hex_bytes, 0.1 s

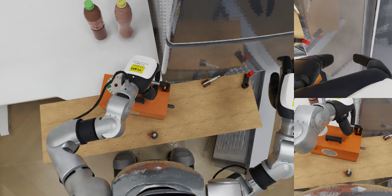R 374 610 220, 1 60 80, -4 -80 60, 38, tips -19 95 190, -19 148 198, -18 100 111, -38 101 108, -57 106 101. L 35 742 210, 49 87 -5, 19 -5 98, 12, tips 10 107 186, 11 135 192, 12 102 112, 31 108 109, 50 113 101. Camera 891, 0 98 21, 100 0 0

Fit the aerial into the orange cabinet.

8008008008008008009D080080080080080080080080080080080080080080080080C7F6819800800800F38800800800800800800800800800800800800800800800
